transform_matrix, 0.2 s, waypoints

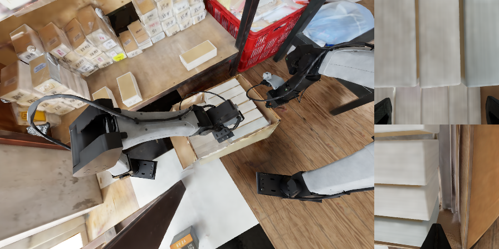R 328 -270 32, -5 17 -98, 49 -86 -17, 0. L 221 -78 16, 21 -39 -90, -87 -49 0, 84. Camera 54 -10 567, 29 17 -94, 10 -98 -15
right matrix: 0.873 0.485 -0.051 0.328 0.486 -0.857 0.169 -0.270 0.039 -0.172 -0.984 0.032; gripper: 0.000
left matrix: 0.441 -0.871 0.215 0.221 -0.779 -0.491 -0.390 -0.078 0.445 0.005 -0.895 0.016; gripper: 0.084

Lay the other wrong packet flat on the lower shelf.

right matrix: 0.873 0.481 -0.083 0.325 0.488 -0.859 0.152 -0.270 0.002 -0.173 -0.985 0.019
left matrix: 0.454 -0.866 0.208 0.212 -0.792 -0.500 -0.351 -0.064 0.408 -0.005 -0.913 0.022; gripper: 0.083
